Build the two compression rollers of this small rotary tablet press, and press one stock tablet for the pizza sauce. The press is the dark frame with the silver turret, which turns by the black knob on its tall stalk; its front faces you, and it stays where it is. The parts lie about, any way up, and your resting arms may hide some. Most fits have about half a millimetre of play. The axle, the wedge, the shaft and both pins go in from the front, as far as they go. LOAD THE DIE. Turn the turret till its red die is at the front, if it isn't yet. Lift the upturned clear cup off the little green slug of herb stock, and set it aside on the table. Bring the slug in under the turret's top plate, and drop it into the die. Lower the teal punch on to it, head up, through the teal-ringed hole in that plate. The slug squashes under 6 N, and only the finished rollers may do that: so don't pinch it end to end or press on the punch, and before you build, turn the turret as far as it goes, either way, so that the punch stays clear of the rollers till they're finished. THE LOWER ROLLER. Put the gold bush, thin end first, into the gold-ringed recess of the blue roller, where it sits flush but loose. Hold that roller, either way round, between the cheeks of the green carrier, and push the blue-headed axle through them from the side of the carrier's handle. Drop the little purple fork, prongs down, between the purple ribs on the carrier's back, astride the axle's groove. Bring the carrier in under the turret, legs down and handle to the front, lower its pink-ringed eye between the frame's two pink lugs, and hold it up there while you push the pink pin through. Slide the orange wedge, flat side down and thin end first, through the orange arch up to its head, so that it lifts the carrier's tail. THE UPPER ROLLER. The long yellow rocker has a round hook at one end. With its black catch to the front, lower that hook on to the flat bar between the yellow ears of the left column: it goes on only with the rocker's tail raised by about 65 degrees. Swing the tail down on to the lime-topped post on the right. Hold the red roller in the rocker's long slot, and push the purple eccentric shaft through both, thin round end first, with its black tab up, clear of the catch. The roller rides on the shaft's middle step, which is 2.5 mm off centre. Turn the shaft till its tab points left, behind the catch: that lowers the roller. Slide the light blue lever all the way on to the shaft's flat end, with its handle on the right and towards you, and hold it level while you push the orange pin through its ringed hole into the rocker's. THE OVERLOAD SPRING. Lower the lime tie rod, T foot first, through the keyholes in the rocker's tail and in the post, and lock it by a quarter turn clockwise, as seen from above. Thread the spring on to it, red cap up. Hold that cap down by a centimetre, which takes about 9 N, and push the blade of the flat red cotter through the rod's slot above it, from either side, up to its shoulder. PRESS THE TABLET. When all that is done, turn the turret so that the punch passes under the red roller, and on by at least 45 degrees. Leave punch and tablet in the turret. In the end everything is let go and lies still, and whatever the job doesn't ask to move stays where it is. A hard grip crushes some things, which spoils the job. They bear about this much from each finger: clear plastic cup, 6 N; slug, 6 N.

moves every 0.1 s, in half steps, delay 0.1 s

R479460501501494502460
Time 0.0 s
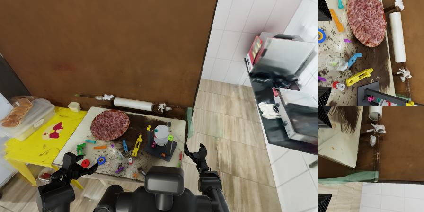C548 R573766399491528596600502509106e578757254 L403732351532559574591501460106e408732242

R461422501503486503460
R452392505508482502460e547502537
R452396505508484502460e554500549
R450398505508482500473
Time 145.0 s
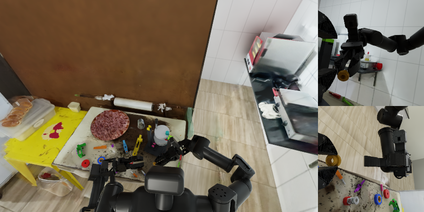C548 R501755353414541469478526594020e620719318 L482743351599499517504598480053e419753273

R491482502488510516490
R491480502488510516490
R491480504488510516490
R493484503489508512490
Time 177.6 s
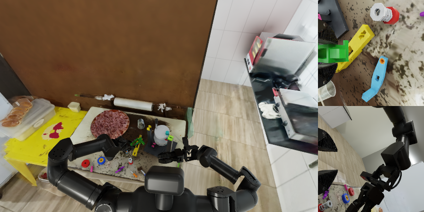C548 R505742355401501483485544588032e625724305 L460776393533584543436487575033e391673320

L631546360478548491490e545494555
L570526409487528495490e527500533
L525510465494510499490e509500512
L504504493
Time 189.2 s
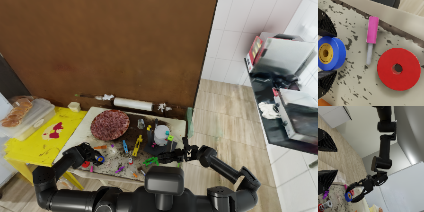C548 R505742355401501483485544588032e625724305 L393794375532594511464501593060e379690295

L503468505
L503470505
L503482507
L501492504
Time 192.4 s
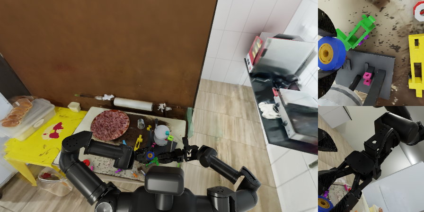C548 R505742356401500484486546588033e625724304 L492766372540583538521451585060e401667332

R501552523466520504509
R499552520464518504500
R501548523467518503500
R501550523467520503500
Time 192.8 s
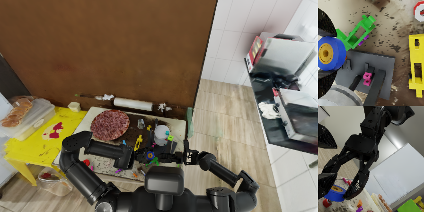C548 R505751361400496499496564576043e624728302 L492766372540583538521451585060e401667332

R499546520469518503500
R499540514472514504500
R499532512479510503500
R499520506489506502500
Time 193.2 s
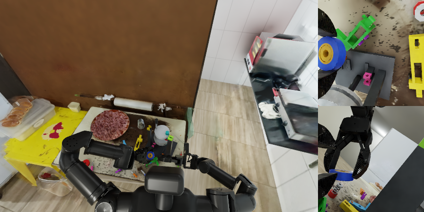C548 R506759366401495512503579562043e623731299 L492766372540583538521451585060e401667332

R499514506492506500500
R498514508489506502500
R499514506489506502500
R499516506489506502500
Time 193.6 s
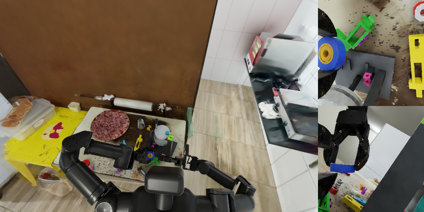C548 R506762367401495516505583556043e622732298 L492766372540583538521451585060e401667332

R499514506489504502500
R499514506489506502500
R497512503492504500500e492512490
R498506501
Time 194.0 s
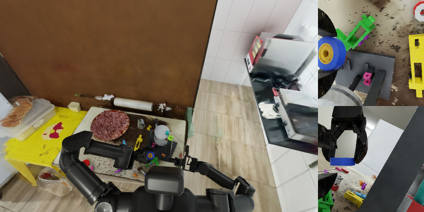C548 R506765368402496520506587549043e621733298 L492766372540583538521451585060e401667332

hold
hold
hold
hold
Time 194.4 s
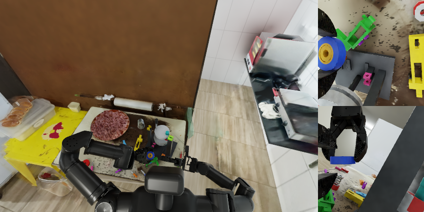C548 R506766369402496521507587548043e620735297 L492766372540583538521451585060e401667332

R483500502501500502493
R472498506501500502493
R472498504500500502494
R478498505
R481498504
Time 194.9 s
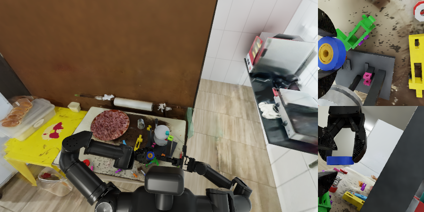C548 R502766370402495521506587549037e618737298 L492766372540583538521451585060e401667332

R483498502
R489500502
R489500502
R487500503
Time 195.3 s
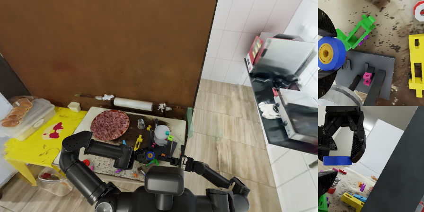C548 R499765370402494521505587549037e616738299 L492766372540583538521451585060e401667332

R483498502
R485500501
R492500500502498500464
R498500500500500500464
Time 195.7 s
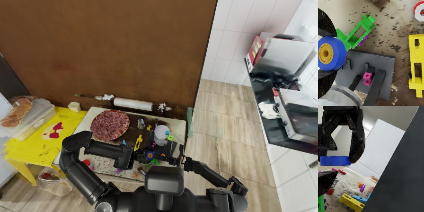C548 R496765371402494521505587549032e615739300 L492766372540583538521451585060e401667332

R500498500500500500474
R500498500500500500483
R500498500500500500483
R500498500500500500483
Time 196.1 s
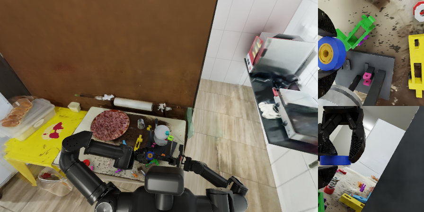C548 R496765371402495521506587549018e615739300 L492766372540583538521451585060e401667332

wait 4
L500500500500500500514
L500500500500500500514
L500500500500500500512
L499502498500500500505
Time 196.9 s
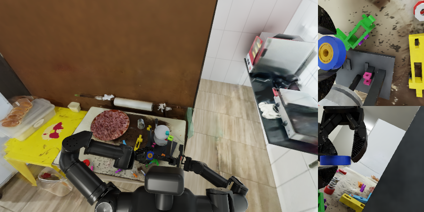C548 R496765371402495521506587549018e615739300 L492766372540583538520451585070e401667332

hold
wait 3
L495490495
L490480490
L488474491
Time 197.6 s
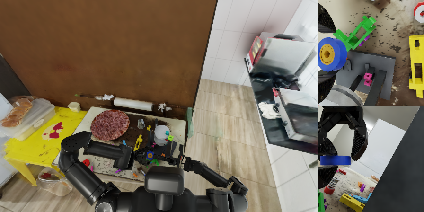C548 R496765371402495521506587549018e615739300 L492765371540583538521451585072e400667331

L488474491
L489476493
L489486487499502504491
L488496479498504508491
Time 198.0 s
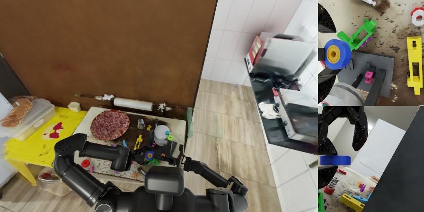C548 R496765371402495521506587549018e615739300 L490761369540584538521452585072e397665327

L489498475500504508493
L490498473500504508500
L490498473500504508500
L489498475500506508500
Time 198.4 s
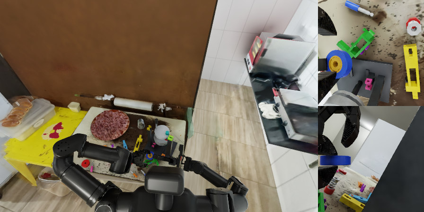C548 R496765371402495521506587549018e615739300 L487761363536586536526454585064e398663326

L494498482499504506500e510478500
L494504482498504508500e517476508
L494508480500506510500
L493510476500506510500
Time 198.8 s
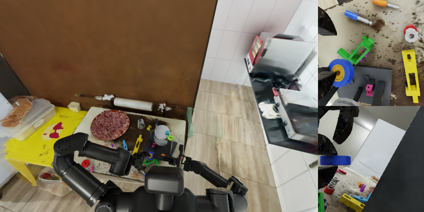C548 R496765371402495521506587549018e615739300 L486762359532588534531457585064e400660327

L494512474500506510500
L494514474498506510500
L494514474498506510500
L494512474498506510500
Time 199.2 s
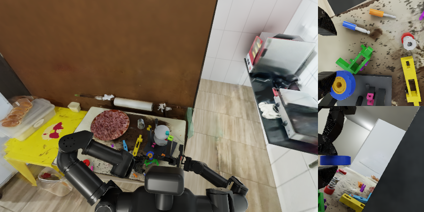C548 R496765371402495521506587549018e615739300 L484764354527591532537460584064e404658330

L496510481498504508500e527482515
L498512483498506508500e534480520
L498514483499506512500
L497516479499506512500
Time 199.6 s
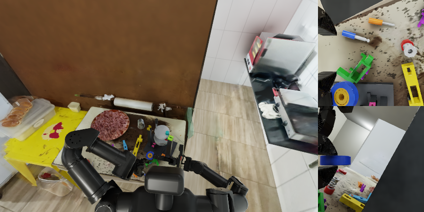C548 R496765371402495521506587549018e615739300 L483767349523593529542464583064e410655334

L499516479497508512500
L497516477497508514500
L498514483499506512500
L503518486497508512500
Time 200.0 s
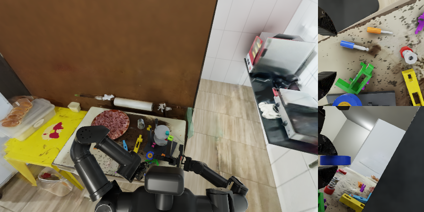C548 R496765371402495521506587549018e615739300 L482770344515595527549469581064e420654340

L505522489496510516500
L505524487498510518500
L507522489498510516500
L506514493498506510500
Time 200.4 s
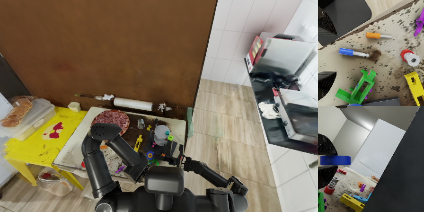C548 R496765371402495521506587549018e615739300 L483775341506597524558477578064e432654346

L504512499498504510500
L507516504497506512500
L509516504497508512500
L509514504499506512500
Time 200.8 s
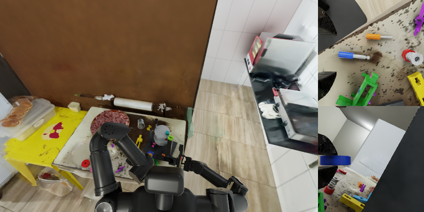C548 R496765371402495521506587549018e615739300 L484778341500598521563483576064e441656349

L507514504500506510500
L510514502498506508500e519532515
L503508503499502506500e503534513
L508508500499502506500
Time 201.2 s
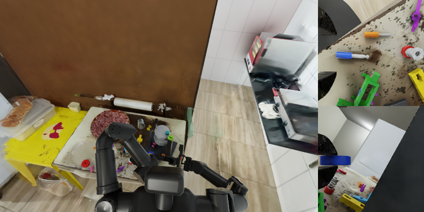C548 R496765371402495521506587549018e615739300 L485780341494598521567489574064e448659351

L508508502499502506500
L507508504499504506500e513520507
L505508503499504506500e508522508
L506508499
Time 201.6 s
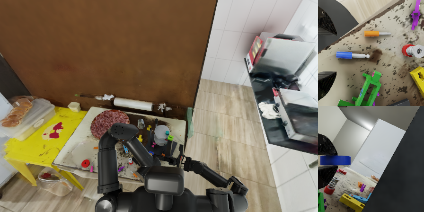C548 R496765371402495521506587549018e615739300 L486782342490597520568492572064e450662352

L506506501499502504500
L503506503
L503506505501502504500
L501506502
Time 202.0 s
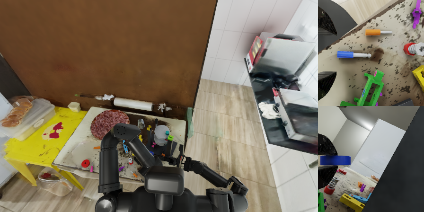C548 R496765371402495521506587549018e615739300 L487783342488597519570494572064e452664353

L503504503499502504500e505514503
L503504503499502504500e503516505
L505506503499502504500
L503506503
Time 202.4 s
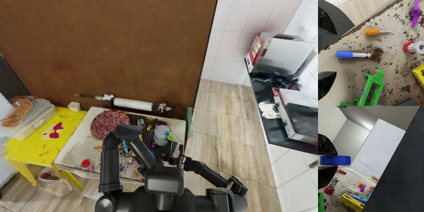C548 R496765371402495521506587549018e615739300 L487784342485597519571497571064e454666354

L503504503499502504500
L504504501
L505504503501502502500
L503504503501502504500
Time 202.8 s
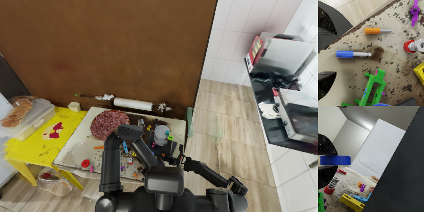C548 R496765371402495521506587549018e615739300 L488785342483597519572499570064e456667354

Le501512502
Le493512503
hold
hold
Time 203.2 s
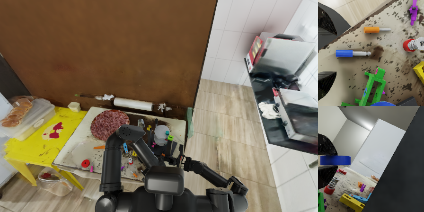C548 R496765371402495521506587549018e615739300 L488785342482597519572500569064e458669354

hold
hold
L498504501500500500478
L498508501500500500478
L496512499500500500483
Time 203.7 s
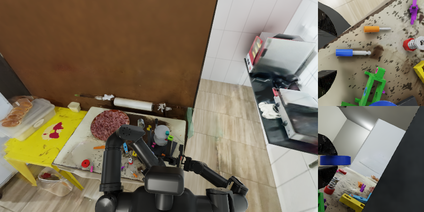C548 R496765371402495521506587549018e615739300 L488786343482596519572500569053e458669354

L500512500500500500494
L500510502
L500508502
L498508500
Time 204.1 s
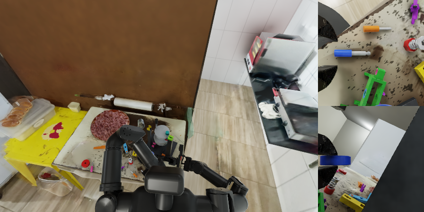C548 R496765371402495521506587549018e615739300 L488788343482596519572500569042e458670355

L500508500e491514502
L502508500e491514504
L500506498
L500506500
